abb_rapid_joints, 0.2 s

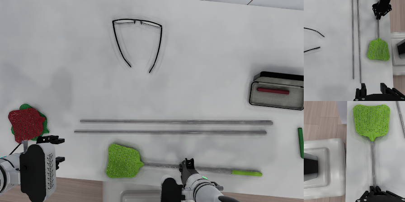R joints 40 99 -150 -98 -134 -69 171, 206 -80 14, 1 17 -98, 100 -8 -1, 5. L joints -33 -73 103 98 100 94 -130, 298 237 193, 0 -22 -98, -100 0 0, 39. Camera 454 -5 860, -5 2 -100, 1 -100 -2
T_ROB_R: MoveAbsJ [40.1,99.2,-149.7,-97.6,-133.7,-69.0,170.6], vmax, fine, tool0;
T_ROB_R: g_MoveTo 5.1;
T_ROB_L: MoveAbsJ [-32.8,-72.6,102.6,98.3,100.2,94.3,-129.8], vmax, fine, tool0;
T_ROB_L: g_MoveTo 39.2;

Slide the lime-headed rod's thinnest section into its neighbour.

T_ROB_R: MoveAbsJ [40.1,99.4,-149.7,-97.5,-133.8,-69.1,170.6], vmax, fine, tool0;
T_ROB_R: g_MoveTo 17.4;
T_ROB_L: MoveAbsJ [-32.7,-72.5,102.6,98.3,100.1,94.3,-129.8], vmax, fine, tool0;
T_ROB_L: g_MoveTo 40.2;
